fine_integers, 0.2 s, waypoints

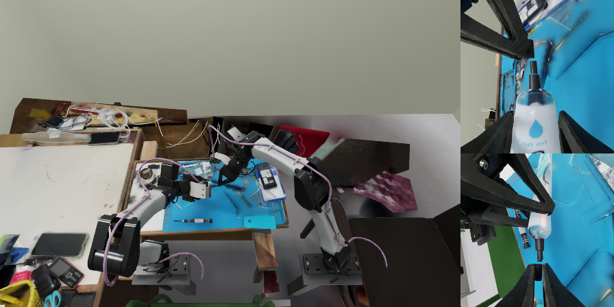R 278 93 141, -31 58 -75, 78 -30 -55, 7. L 278 157 113, 40 -69 -61, -82 3 -58, 39. Camera -178 40 989, 57 2 -82, 0 -100 -2
27811,9289,14104,-20861,-12353,-438,670,27762,15733,11349,16342,-21833,13419,3879

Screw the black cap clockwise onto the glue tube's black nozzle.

27862,9406,14203,-20713,-12442,-501,139,27637,15145,12063,16078,-21767,13666,0
